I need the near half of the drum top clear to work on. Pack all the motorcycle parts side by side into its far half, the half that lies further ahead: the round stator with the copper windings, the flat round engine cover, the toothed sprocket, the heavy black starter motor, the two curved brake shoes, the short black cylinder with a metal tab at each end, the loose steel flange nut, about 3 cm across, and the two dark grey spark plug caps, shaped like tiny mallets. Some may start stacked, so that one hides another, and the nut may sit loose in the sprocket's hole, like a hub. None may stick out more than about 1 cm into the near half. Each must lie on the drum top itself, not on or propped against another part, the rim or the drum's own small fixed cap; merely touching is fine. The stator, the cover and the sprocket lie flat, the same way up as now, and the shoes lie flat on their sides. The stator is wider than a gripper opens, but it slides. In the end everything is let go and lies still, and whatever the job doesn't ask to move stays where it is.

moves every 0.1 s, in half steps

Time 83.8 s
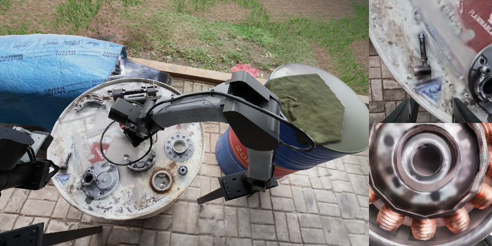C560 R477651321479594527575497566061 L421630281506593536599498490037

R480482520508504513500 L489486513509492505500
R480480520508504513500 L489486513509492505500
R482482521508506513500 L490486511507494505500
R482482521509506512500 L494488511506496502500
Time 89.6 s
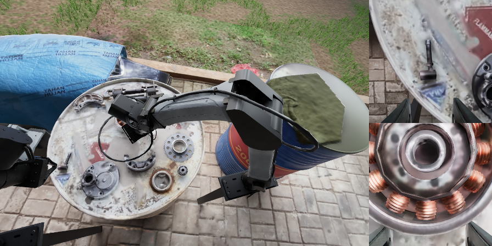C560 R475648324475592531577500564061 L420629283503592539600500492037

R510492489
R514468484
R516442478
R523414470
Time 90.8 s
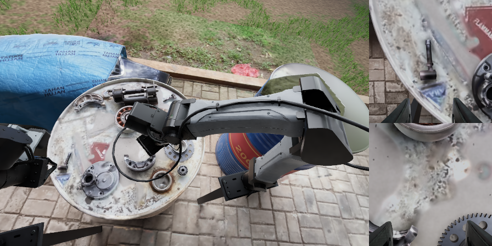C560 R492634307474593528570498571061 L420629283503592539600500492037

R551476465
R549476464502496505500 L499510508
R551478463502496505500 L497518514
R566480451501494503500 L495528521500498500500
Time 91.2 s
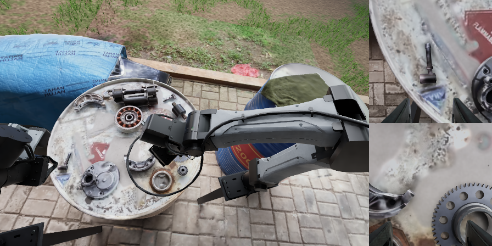C560 R501633300472592526566499576061 L419629284503591540600500493037

R551478465 L495530515
R551478465501498504500 L498538516497498501500
R558484463501498503500 L502546520
R574486454502496501500 L500558523498496499500
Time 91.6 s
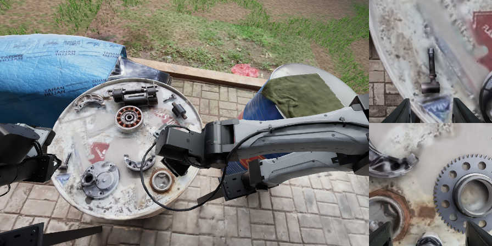C560 R509632292470592523561500579061 L419635287501592539600501494037

R556482467 L502546520
R552484474504502501495 L505540523
R547488481503502499495 L506536524
R550492479 L503540522503498499500
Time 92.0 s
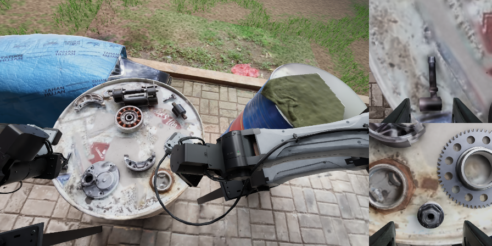C560 R517630286469592522557500582057 L419641289501592539600501495037

R542488483502502501500 L501540515
R536490487 L501530515
R530492494504504501500 L500524513501498498500
R526492499504506501500 L499522510
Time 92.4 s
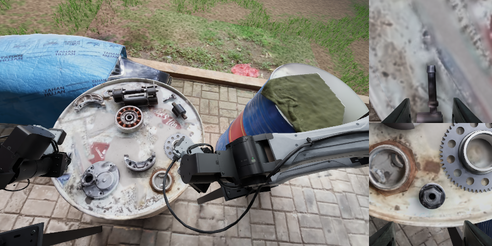C560 R521630282468593520555500584057 L419645292501592540600500496037

R523492500504506501500 L500524506
R522492499504506501500 L499528502
R520492498504506501500 L498528499498498499500
R520492498504506501500 L498528499
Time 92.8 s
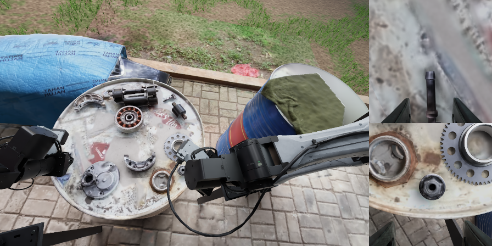C560 R523630280469593520554500584057 L420648292501592540600500496037

R516492503503506503500 L498520499
R513492507503506503500 L498514499
R509492510503506503500 L496510499
R505492510504506501500 L495510496
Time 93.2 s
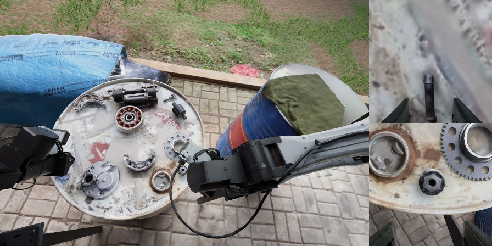C560 R525629280469593520554500584057 L420649293502591541600500496037

R505492510504506501500 L496512494
R505492510505506504500 L496510494
R504492508503506503500 L498508495
R502494505
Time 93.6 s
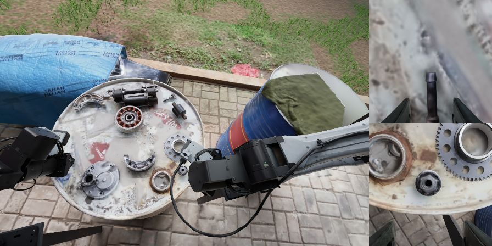C560 R525629281468592522556500583057 L420650292501592540600500496037

hold
hold
hold
hold
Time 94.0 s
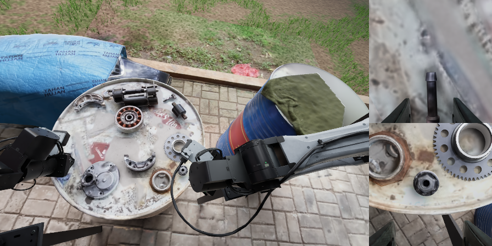C560 R525629281468592523557499582057 L419650292501592539600500496037

L500500500500498500464
L500500500500498500464
L500500500500498500485
L500500500500500500492
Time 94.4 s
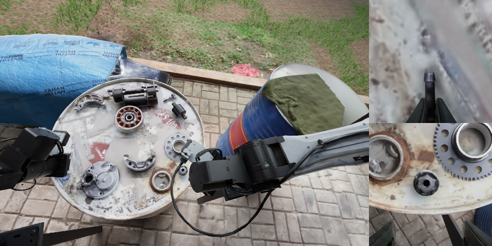C560 R525629281468592523557499582057 L419650292501592539600500497010

L500498500500500500492
L500498500499500502492
L499488502
L499478502
L499448502
L502420507
L510398519504502499492
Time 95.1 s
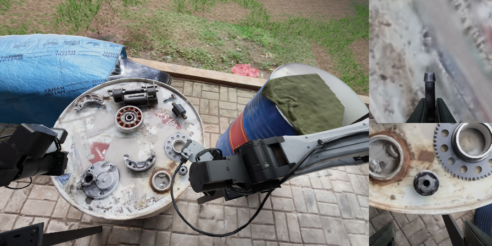C560 R525629281468592523557499582057 L420644293501592539600500497010

L515398524503506499492
L526430535499514502492
L537458545497520503492
L538480543494522504492
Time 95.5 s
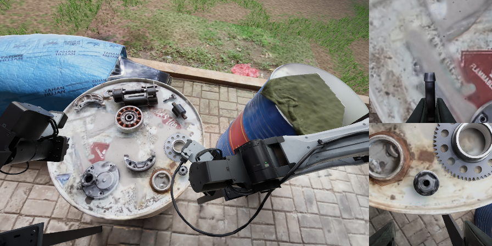C560 R525629281468592523557499582057 L424633300503591540600499493010

L544490550495524502492
L551488560499526502492
L559486572502528501492
L548486557503524499492
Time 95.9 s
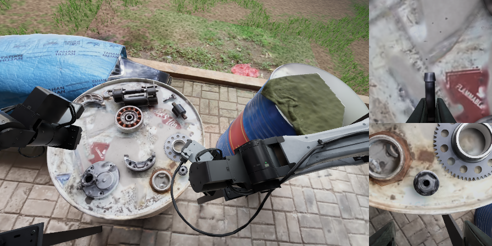C560 R525629281468592523557499582057 L431634309505593537599501484010

R492510506 L549488558505526498492
R486520510500498500500 L554490564505528498492
R481526512 L557492571505528498492
R478548515500496500500 L556514569505526498492
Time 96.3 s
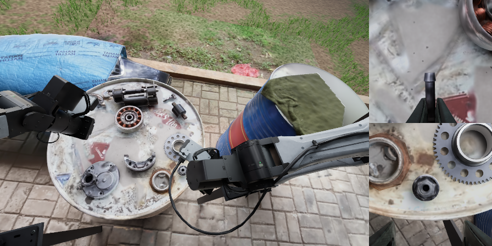C560 R524631282468592523556498583057 L438635318509593536597501474010

R471558515497494501500 L548530555505524498492
R473550510497492501500 L535528540505518498492
R470540506497492503500 L526528528506514496492
R469532504498492506500 L521520524508510494492
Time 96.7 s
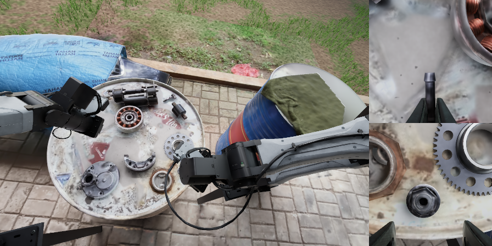C560 R521639284469592523555498584057 L441642322511593534595501468010

R475534506498494506500 L518522521508508494492
R481532506497494503500 L511530512505506498492
R482526504497496503500 L507532505503506499492
R484518503 L507522505503506499492
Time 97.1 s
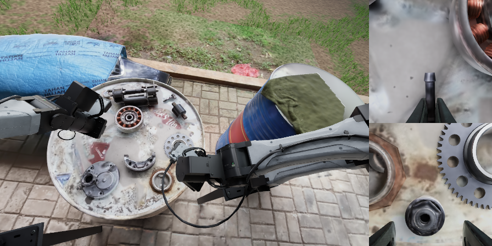C560 R519643285468592522554498584057 L442646323512593536595500467010

R489518502 L506516506503506499492
R493520502 L507514505503506499492
R495524502498496499500 L506518502503506499492
R495526502 L503520499
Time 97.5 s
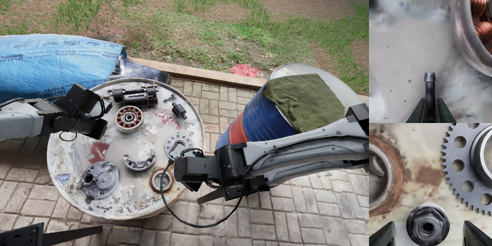C560 R518646285467592522553498585057 L442648323512592536594500467010

R495520502 L504516499
R495514502 L506510502
R496508501 L507504505
R499508502 L506504502
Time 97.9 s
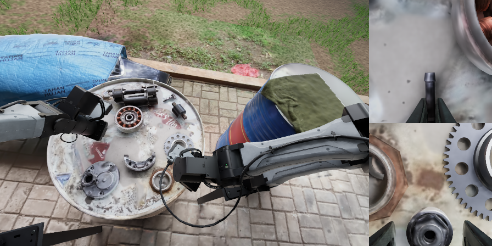C560 R517647286467592522552498585057 L442650323512592537594500467010

R502508501 L506504502
R502508501 L504504499
R502506501 L504504499
R502504501
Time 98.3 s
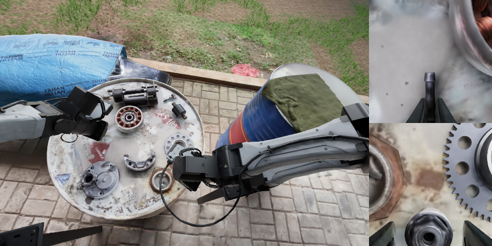C560 R517648286467592521552499585057 L443650323513592537594500466010

hold
hold
hold
hold
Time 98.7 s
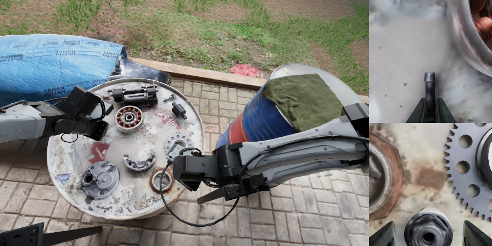C560 R518648286467592521552499586057 L443650323514592537594500465010

R500500500500500500460 L500500500500500500516
R500500500500500500460 L500500500500498500516
R500500500500500500463 L500500500500500500512
R500500500500500500471
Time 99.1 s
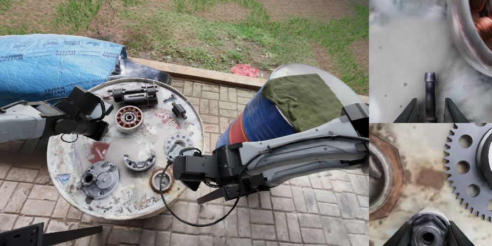C560 R518648286467592521552499586030 L443650323514592537594500465024

R500500500499500502471
R500500500499500502471
R500486500 L500490494
R497474501 L501482490
R497438501 L500456477
R494402500 L497432467
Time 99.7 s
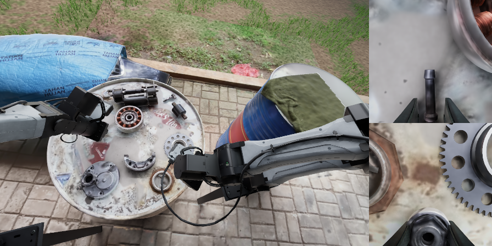C560 R518645286469593520552499586030 L443649322513593536593501464024

R488370504 L495406460
R495362509 L493394459501502498500
R503394533 L500412460497510501505
R507422553501496490490 L509430463493518502505
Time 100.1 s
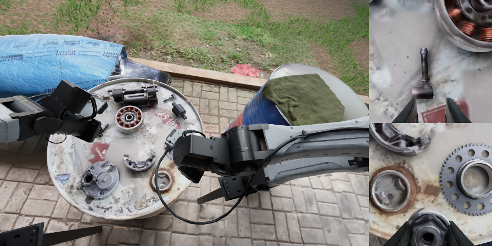C560 R514626289464591521553502585030 L442637317514592535592500462027

R509456546501494490490 L514452473495516502500
R500474549501488492490 L519462475495522502506
R489486555499486496490 L523464476495526502506
R478484573500486500490 L530460481495530502500
